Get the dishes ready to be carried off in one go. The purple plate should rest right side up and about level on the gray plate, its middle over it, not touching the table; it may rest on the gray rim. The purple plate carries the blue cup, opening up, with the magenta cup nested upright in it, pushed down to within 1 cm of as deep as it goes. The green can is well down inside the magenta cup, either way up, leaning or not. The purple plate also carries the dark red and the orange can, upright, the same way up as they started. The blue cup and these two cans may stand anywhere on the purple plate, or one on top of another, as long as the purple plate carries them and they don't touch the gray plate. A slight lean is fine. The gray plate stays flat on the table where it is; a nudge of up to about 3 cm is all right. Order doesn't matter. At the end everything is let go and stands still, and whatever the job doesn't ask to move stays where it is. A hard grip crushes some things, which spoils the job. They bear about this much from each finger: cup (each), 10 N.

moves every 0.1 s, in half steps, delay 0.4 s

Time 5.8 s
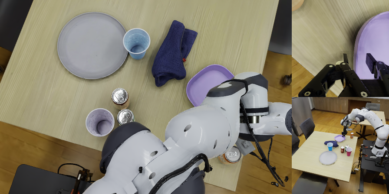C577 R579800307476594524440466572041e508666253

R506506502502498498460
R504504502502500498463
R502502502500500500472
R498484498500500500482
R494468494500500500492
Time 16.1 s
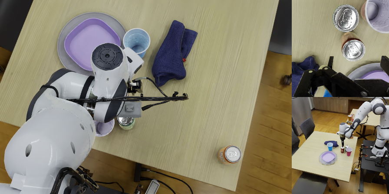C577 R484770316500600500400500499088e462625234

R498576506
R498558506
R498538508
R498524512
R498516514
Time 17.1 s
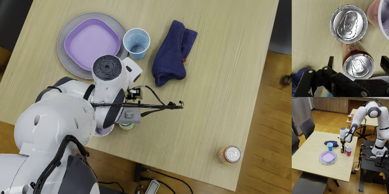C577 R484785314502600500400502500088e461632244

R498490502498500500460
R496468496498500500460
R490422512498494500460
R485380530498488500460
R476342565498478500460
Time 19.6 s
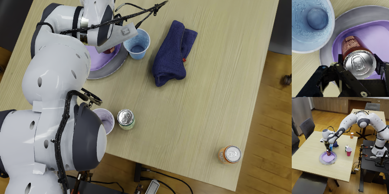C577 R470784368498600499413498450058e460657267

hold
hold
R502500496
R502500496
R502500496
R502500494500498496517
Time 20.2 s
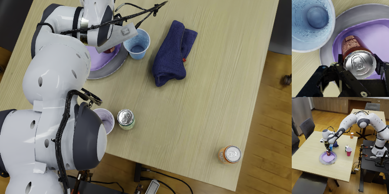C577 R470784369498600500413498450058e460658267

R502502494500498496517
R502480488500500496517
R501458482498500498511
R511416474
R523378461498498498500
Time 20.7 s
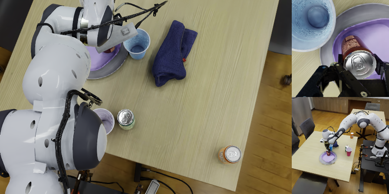C577 R470784369499600500413499450061e460658267

R562368420496496498513
R596374381494494498513
R627400346494492500510
R641424325494490500500
R642444319494490502500
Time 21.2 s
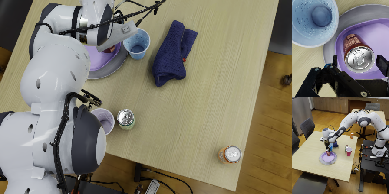C577 R471778369500600502414501449077e461653264

R636458322496490500500
R631466328498490500500
R629472332500488500500
R627476336500488500500
R629480340500488502500
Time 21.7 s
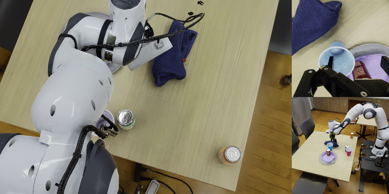C577 R497764347500600500417500445088e468637250

R629484344500488502500
R631488348502490502500
R631492352502490502500
R630496356502490502500
R630500360502490502500
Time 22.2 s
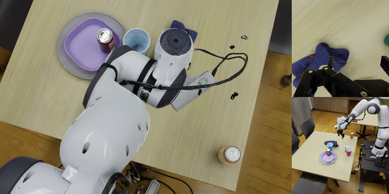C577 R524764318500600499421500439088e476629237

R630502366504490502500
R628508372504490504500
R630516378504492504500
R605522405502494502500
R584526431
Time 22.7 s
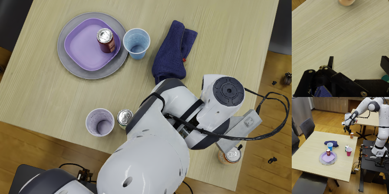C577 R552765291501600498426500433088e484627229

R549518470
R526508497
R512500510
R508494512
R506492512
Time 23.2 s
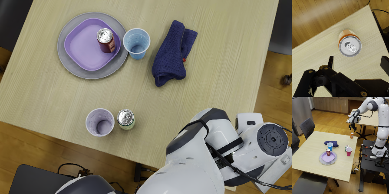C577 R573769268501600499429500430088e492629225

R506492512
R504492510
R502496506
hold
R496500498
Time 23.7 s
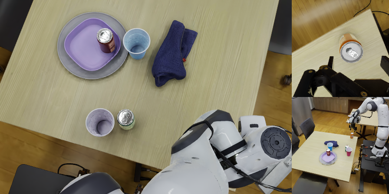C577 R574770268501600499429500429088e494630226

R496500496
R498498496
R500498496
hold
hold
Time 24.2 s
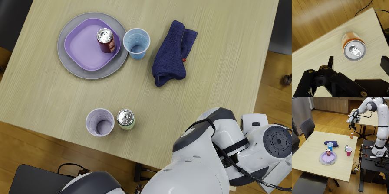C577 R575770269501600500429501430088e494630226

hold
hold
hold
R502514502
R506530504500498500500
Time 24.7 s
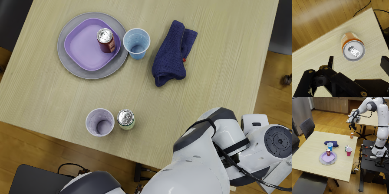C577 R575770269500600500429500430088e494631227

R506562504
R508588506
R510592508
R512586508
R508564506
R504546502
R504524504
R504512506506500498500
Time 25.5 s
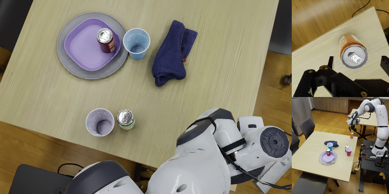C577 R574782268498600498430497429088e498635231

R506504506506500498500
R506502508506500498500
R506502506506500496500
R504502508506502496500
R504502504504502498460
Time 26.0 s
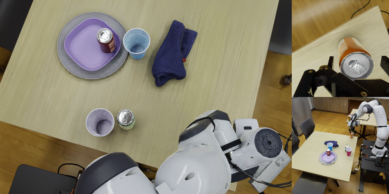C577 R574787268498600497430497429088e501639234

R500500500502500498460
R496484496500500500460
R490468494500500500460
R488422494500498500460
R484376493500496500460
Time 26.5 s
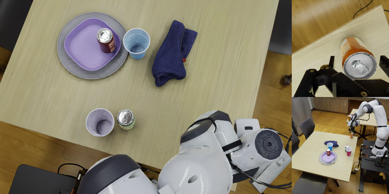C577 R575787269499600500430499429080e501639233

R474330497498488500460
R464298499498482502460
R440290514496480502490
R423294524496478502490
R399318541496478502490
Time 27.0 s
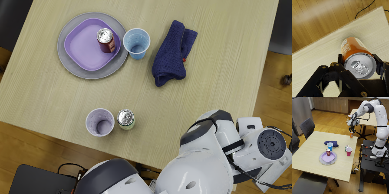C577 R576780270500600501431501427058e499636230

R386338554496478502490
R372368568494478500490
R364388576494478500490
R359410584494478500490
R359424588494478500490
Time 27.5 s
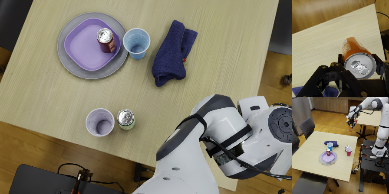C577 R569746278500600502444502418058e484623217

R361438592494478498490
R365446594492478498490
R369456598492478498490
R371462602492480498490
R375472606492480498490
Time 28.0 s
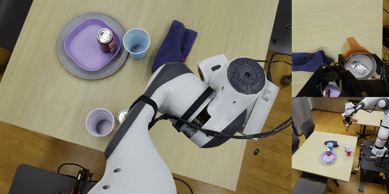C577 R544729298499600503459502409058e473618211

R377480612492480496490
R380488618492480496490
R380492622492480496490
R380494622492480496490
R382494624492480496490
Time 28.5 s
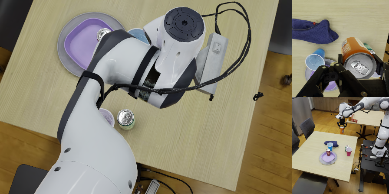C577 R517723318499600503476503403058e469619214

R384494626492478496490
R384494628492478494490
R384504634492480494490
R384514638492480494490
R388542642494480492490
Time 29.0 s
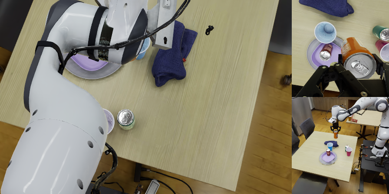C577 R491723341497600503493503400058e467623227

R395564645494480492490
R412602627494480492490
R427630610494480492490
R456656577494480492490
R476668557496480492490
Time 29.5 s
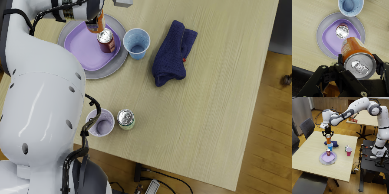C577 R466726364497600503510503401058e465633245

R493662540500484492490
R501650530502490492490
R503620522502494492490
R505598518502496492490
R505572518502498492490
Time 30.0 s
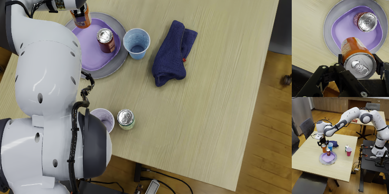C577 R454753378496600499523500403058e463652263

R507556518502498492490
R507542518502498490490
R508534516502498490490
R508526510502498490490
R508522502502498490490
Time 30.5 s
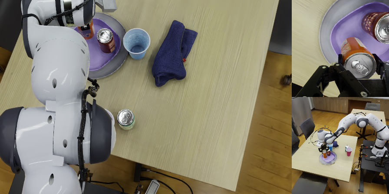C577 R453777379496600499525500403058e463663270

R508512502502498490490
R510504502502498490490
R510498502500498490490
R510498500500498490490
R510498500500498490490
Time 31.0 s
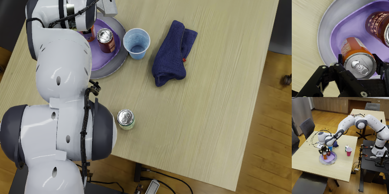C577 R453784379495600499525500403058e463667271

R510498500500498490490
R508498500500498490490
R504498500500500492490
hold
hold
R504496500
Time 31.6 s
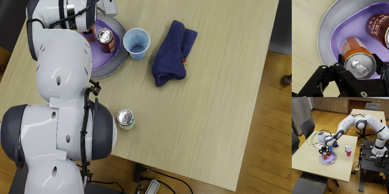C577 R453784379497600500526500404058e463668271

R504496500
R502496498
hold
R496496498
R496496498
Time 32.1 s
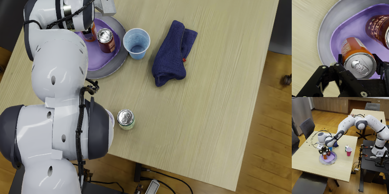C577 R454785379500600500526500404058e462668271

R496496498
R496498498
R496498498
R496498498
R496498498
R496498498
R498500498
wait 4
R500502500500500502518
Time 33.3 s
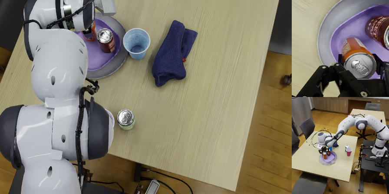C577 R454784379500600500526500403058e462667271

R500502500500500502518
R500484496500500502518
R502466490500500502517
R505430484502498494509
R509404476504498488500
R521402459507490468512
R532412443512484452512
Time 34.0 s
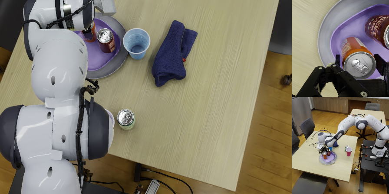C577 R454783380500600500526500403071e462666271

R548438424516476439510
R555460412522472437500
R567484404528464439500
R573498396530458445500
R577512388531450453500
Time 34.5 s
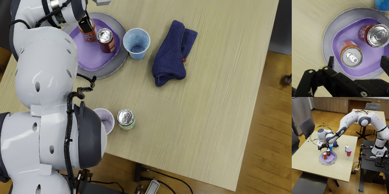C577 R458764378520598506533500405088e458654264

R571520388527448463500
R545522403517460479500
R535524411514462488500
R520522429508468494500
R522524435510466494500
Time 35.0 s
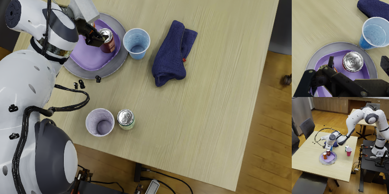C577 R471761368551580532554499416088e450641254

R522528437508466496500
R526534437506464498500
R524538441502466502500
R530544437498464504500
R526542441496468504500
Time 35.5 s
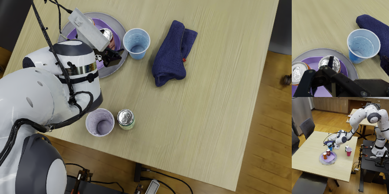C577 R481764358552568553572499431088e448637249

R522544439494472506500
R518542441494474506500
R506534448494482504500
R501524454494490504500
R495518460494496504500e520490489
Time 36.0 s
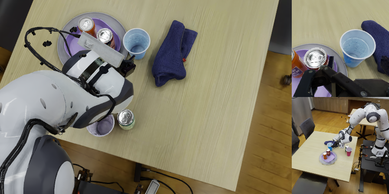C577 R487768352540562567586499450088e451637250

R491514464492498504500
R495514464492500504500
R499514462492500502500
R501512466492500502500
R499508476494500502500
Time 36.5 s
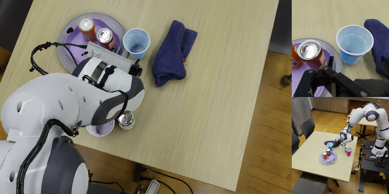C577 R489771350533561572591500458088e456637250

R500504488
R498502494
hold
hold
hold
